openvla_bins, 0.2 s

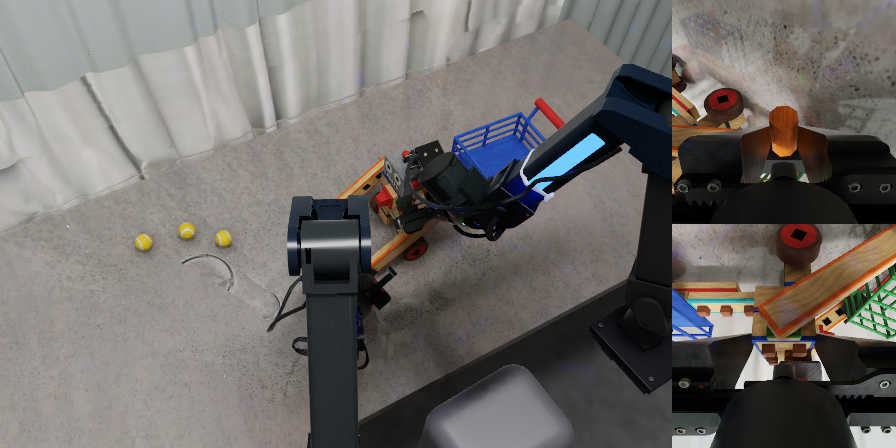R 148 -39 1145, -30 -10 95, -91 34 -25, 63. L 57 120 1147, 31 -16 94, -69 64 34, 22. Camera 1037, -1 -59 -81

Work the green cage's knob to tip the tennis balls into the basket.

134 126 130 128 128 128 68 130 120 119 128 128 128 0
